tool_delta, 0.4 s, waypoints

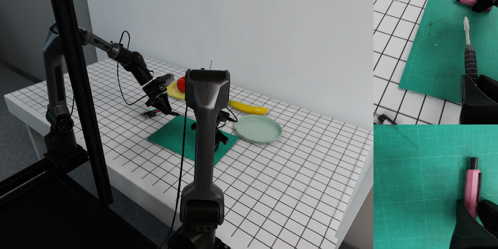R 94 648 807, 14 98 17, 78 0 -62, 24. L -68 577 937, 57 78 -24, -35 -4 -94, 13. Camera 668, 1 56 83, 100 -1 0

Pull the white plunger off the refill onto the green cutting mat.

R507491466502505483501 L499503500499500501487
